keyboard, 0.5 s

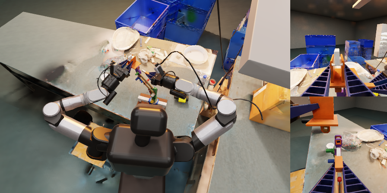R 28 857 656, -74 30 60, 63 0 78, 16. L -87 761 685, 58 -19 79, 80 -5 -59, 28. Camera 1221, 1 87 49, 100 -1 0

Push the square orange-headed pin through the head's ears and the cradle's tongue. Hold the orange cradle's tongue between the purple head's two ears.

R> r1 x16 L> d24 r9 w18 i2 e2 l1 x28
